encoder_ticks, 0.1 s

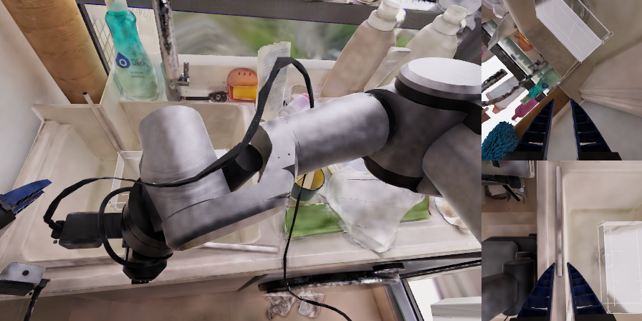R joints -82 -26 78 -114 114 -66 107, 219 131 46, -1 41 -91, 100 1 0, 21. L joints 38 27 22 -141 -112 -41 68, 319 292 109, 84 -28 -45, -17 66 -73, 29. Camera 115 7 507, 53 -15 -83, -10 -99 12
1110,1752,2932,752,3341,1301,3264,21,2476,2353,2303,442,773,1579,2821,29

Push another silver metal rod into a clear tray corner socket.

1114,1756,2938,756,3351,1306,3266,20,2476,2353,2303,442,773,1579,2821,31
